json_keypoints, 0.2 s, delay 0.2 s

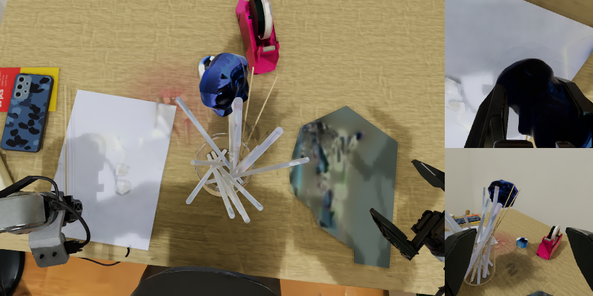R 212 -227 269, 58 81 10, 81 -59 7, 82. L 128 290 41, 3 5 -100, -27 96 3, 35. Camera 149 19 701, 20 -1 -98, 12 -99 4
{"right": {"points": [143.0, -324.0, 257.2, 171.3, -197.0, 266.0, 253.5, -256.6, 273.0]}, "left": {"points": [124.0, 284.9, 160.6, 120.6, 317.1, 41.8, 135.7, 263.8, 39.8]}}

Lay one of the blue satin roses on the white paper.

{"right": {"points": [143.3, -324.0, 257.0, 171.5, -197.0, 265.8, 253.8, -256.6, 272.8]}, "left": {"points": [124.9, 284.7, 152.1, 125.3, 304.9, 33.4, 130.3, 285.6, 31.8]}}
